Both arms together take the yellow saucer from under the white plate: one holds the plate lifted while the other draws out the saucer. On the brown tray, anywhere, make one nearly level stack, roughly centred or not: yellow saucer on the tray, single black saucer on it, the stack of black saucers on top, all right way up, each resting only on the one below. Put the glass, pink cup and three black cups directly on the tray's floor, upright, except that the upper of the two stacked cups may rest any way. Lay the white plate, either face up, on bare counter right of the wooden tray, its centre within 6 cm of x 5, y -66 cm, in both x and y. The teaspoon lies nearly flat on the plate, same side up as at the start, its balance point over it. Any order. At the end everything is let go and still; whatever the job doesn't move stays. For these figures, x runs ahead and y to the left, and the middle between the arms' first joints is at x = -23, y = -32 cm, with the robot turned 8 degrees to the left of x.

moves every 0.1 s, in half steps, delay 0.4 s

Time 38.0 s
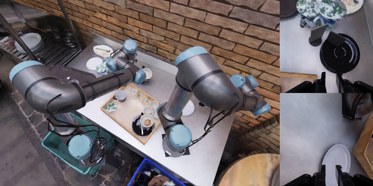C559 R603733362436577495423436494023 L480715427484595527555486582025

L632520532490494514500
L586514521493496510500
L552510513496498505500
L527506506
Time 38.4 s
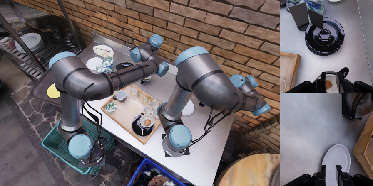C559 R603733362436577495423436494023 L507718433473594519552497585025

L514504502
L506502502
L504502501
hold
